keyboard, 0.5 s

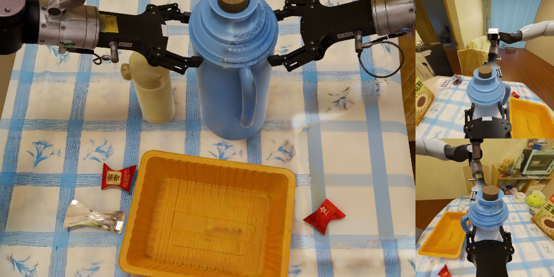R 80 583 396, -90 44 7, 9 1 100, 71. L -52 582 395, 89 43 15, 16 -1 -99, 71. Camera 849, -4 93 38, 100 4 0

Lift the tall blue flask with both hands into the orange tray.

R> a6 r11 s2 q1 j1 x1 L> d6 r11 s3 x1
